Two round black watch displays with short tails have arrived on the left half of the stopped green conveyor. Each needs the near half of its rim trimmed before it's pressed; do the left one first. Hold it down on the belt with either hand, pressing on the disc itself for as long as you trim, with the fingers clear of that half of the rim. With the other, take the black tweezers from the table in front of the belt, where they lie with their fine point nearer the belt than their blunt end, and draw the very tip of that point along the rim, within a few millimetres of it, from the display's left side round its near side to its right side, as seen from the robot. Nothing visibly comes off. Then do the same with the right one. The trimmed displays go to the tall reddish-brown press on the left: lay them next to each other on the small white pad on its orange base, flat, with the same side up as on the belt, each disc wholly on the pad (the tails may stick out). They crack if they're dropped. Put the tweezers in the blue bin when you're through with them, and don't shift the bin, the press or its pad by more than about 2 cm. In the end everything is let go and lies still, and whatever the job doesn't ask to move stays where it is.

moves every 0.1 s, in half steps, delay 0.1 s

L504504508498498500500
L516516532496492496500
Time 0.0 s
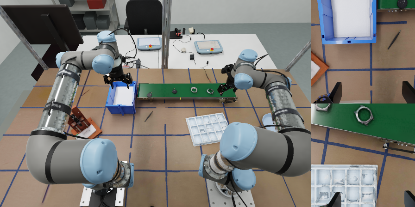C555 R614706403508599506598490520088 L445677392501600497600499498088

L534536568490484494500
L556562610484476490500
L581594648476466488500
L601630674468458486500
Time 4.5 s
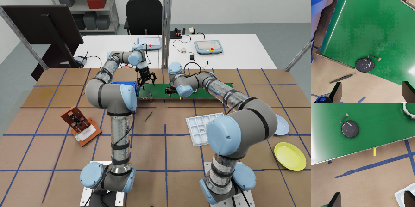C555 R532731414516598511595488472088 L483736442521591463587500549088

R300566437514528504500
R292570425516528504500
R296570415516528506500
R306568409514528506500
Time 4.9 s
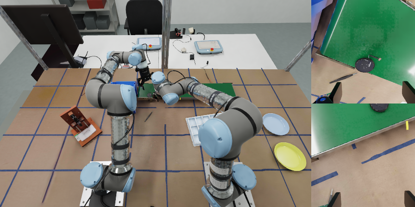C555 R509738408516598515592491461088 L483736442521591463587500549088

R322564405514526508500
R340560407512522508500
R362552413512520506500
R384544424510516506500
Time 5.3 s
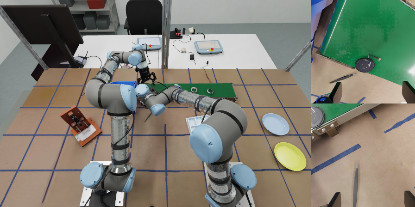C555 R487746396515597518587496451088 L483736442521591463587500549088

R410536438508514504500
R434526454506510504500
R458516470504506502500
R476508484
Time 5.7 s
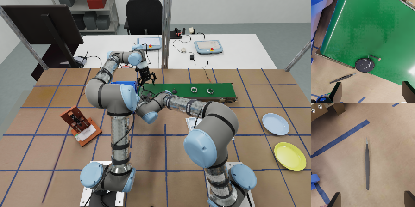C555 R476751388515597521584499446088 L483736442521591463587500549088

R486504492
R492502498
R496500500
hold
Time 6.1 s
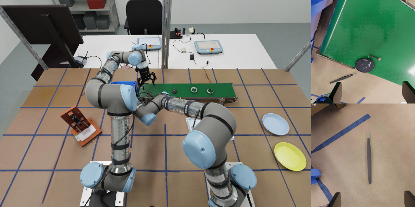C555 R474752387515597521583499445088 L483736442521591463587500549088

hold
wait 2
R506504510504500498460 L500506496500500500460
R512508518510500494460 L500514492500500500460
R518514526514500492460 L500520490500500500460
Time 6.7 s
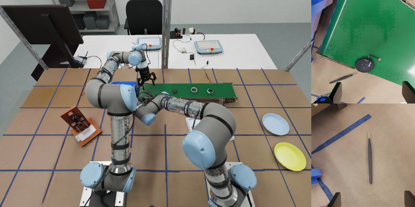C555 R473752387515596522583500445088 L483736442521591463587500549088

R524518532516500490490 L500526486
R526522534518500488460 L500528486498500500460
R528522534518500488471 L500530486498500500460
R526524534518500486482 L500530486498500500460
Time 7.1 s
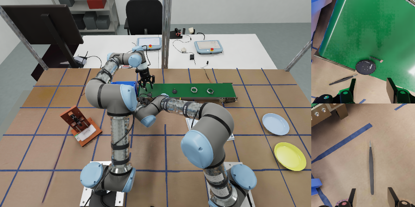C555 R476754391518594528583501445048 L483738441521591463587500549048

R526524532516500486482 L500530488500500500460
R520520526514500490494 L500524490500500500460
R520520522512500490500 L500524492500500500469
R518520520512500492500 L500522492500500500484
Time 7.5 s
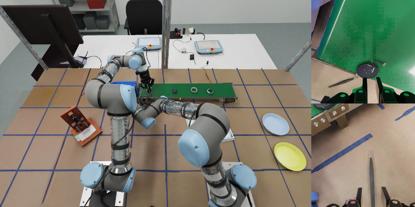C555 R478756395523591535583500445030 L483742439521591463587500549012

R518520520512498492500 L500520492500500500492
R516522518512498492500 L500520494500500500495
R514520516510498492500 L500520494
R514520514510500492500 L500518496
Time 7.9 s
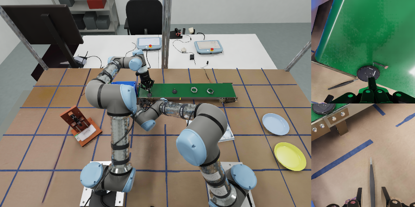C555 R480758398526588540583501445030 L483744439521591463587500549000

R512520512508500492500 L500518496
R510516508506500494500 L500514496
R508516506506500494500 L500514496
R508514506506500496500 L500512496
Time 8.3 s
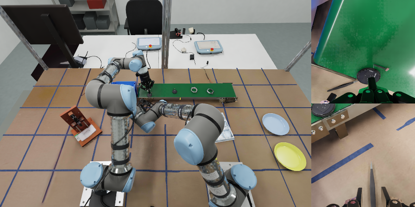C555 R481760400528586543584500445030 L483745439521591464587499549000

R506514504506500496500 L500512496
R506514504504500496500 L500512496
R506514504504500496500 L500512496
R506514502 L500512496
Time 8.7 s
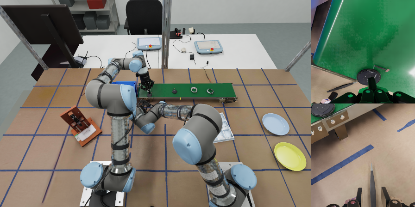C555 R482761400530584545584500445030 L483746439521591464587499549000

R506512502504500496500 L500512496
R506512502 L500512496
R506512502 L500512496
R504512500 L500512496
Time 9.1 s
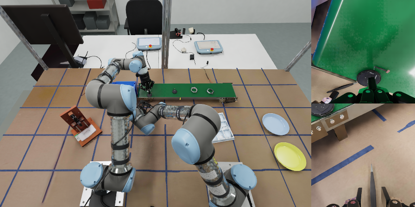C555 R482763401531583547584500445030 L483747439521591464587499549000

R504510500 L500512496
R504510500 L500512496
R504510500502500498500 L500512496
R504510500 L500510496
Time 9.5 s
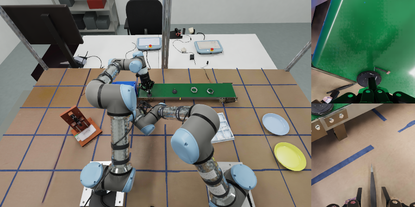C555 R482764401531583547584500445030 L483747438521591464587499549000

R504510500 L500512498
R504512498 L500512498
R504512498 L500512498
R502510498 L500512496
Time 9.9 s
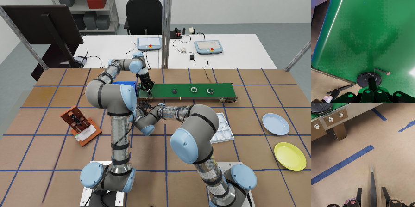C555 R483765402531582548584500445030 L483748438521591464587499549000

R502508498 L500510496
R502504498 L500508496
R502504498 L500508496
L500508496
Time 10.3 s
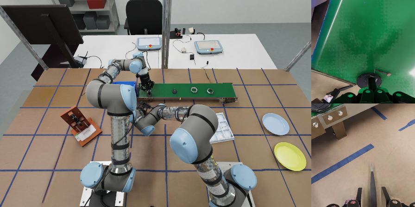C555 R483766401532582548584500445030 L483748438521591464587499549000

L500506496
L500506498
L500506498
L500506498
L500506498
L500506498
L500504498
L500504498
L500504498
L500504498
R500502498 L500504498
R500508498 L500504498
R500510498 L500504498
R500512498 L500504498
R500510498 L500504498
R500508498 L500504498
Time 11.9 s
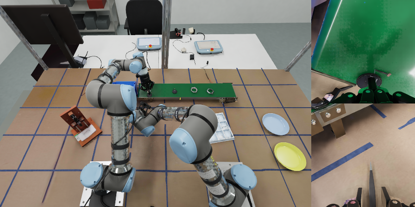C555 R483767401532582548584500445030 L483748438521591464587499549000

R500506498500500500470 L500504498
R500504500500500500470 L500504498
R500502500500500500470 L500504498
L500504498
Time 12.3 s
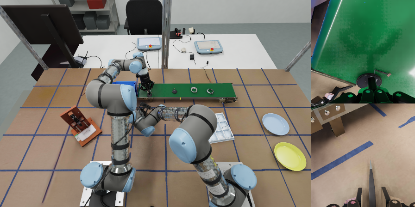C555 R483767401532582548584500445023 L483748438521591464587499549000

R500500500500500500484 L500506498
R500500500500500500492 L500506498
R500496500500500500492 L500504498
R500494500500500500492 L500504498
R500488500 L500504498
R500482500 L500504498
R500470500 L500504498
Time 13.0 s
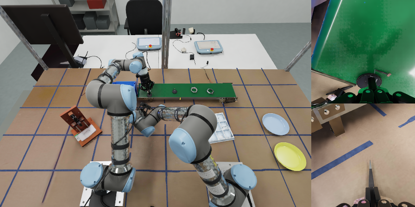C555 R483768401532582548584500445008 L483748438521591464587499549000

R500458500 L500504498
R500452502 L500504498
R498454502 L500504498
R498452502 L500504498
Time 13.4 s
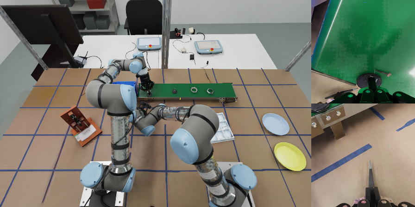C555 R483764401532582548584499445008 L483748438521591464587499549000

R498450502 L500504498
R498448502 L500504498
R498452502 L500504498
R498452502 L500504498
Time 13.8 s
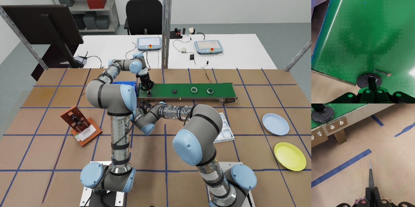C555 R483759401532582548584499445008 L483748438521591464587499549000

R498450502 L500504498
R498448502 L500504498
R498452502 L500504498
R498464502 L500506498
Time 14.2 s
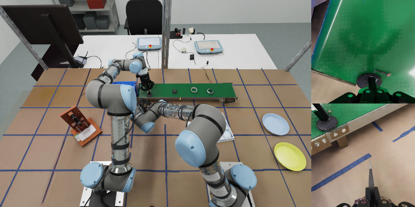C555 R483754401532582548584499445008 L483748438521591464587499549000

R498474502 L500504498
R498484502 L500504498
R498488502 L500504498
R498490502 L500504498
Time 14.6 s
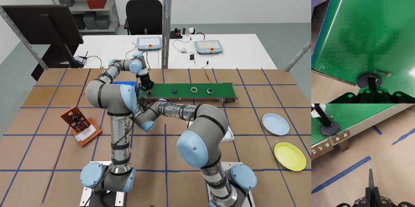C555 R483751401532582548584499445008 L483748438521591464587499549000

R498492502 L500504498
R498494502 L500504498
R500498500 L500504498
L500504498
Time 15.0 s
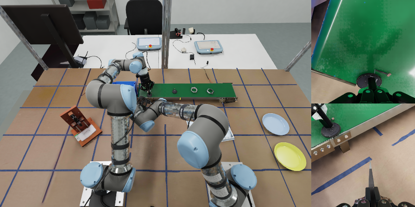C555 R483750401532582548584500445008 L483748438521591464587499549000

L500504498
L500504498
L500504498
L500504498
R500502500498498500492 L500506498
R500500506494494498492 L500504498
R498498512488486498492 L500504498
R498496520482478498492 L500504498
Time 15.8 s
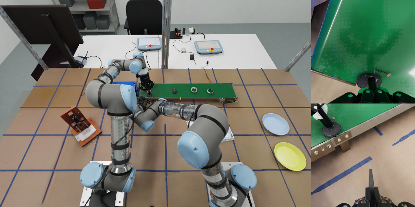C555 R483750401531582548584499446008 L483748438521591464587499549000

R496490530476470498492 L500504498
R496484538470460498492 L500504498
R494478544466452500492 L500504498
R494472550464444500492 L500504498
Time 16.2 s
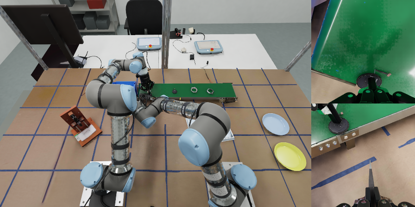C555 R482750404527586543590494457008 L483748438521591464587499549000

R492466554464436504492 L500504498
R492458558466432506492 L500504498
R490452558470428508492 L500504498
R492446558474428510492 L500504498
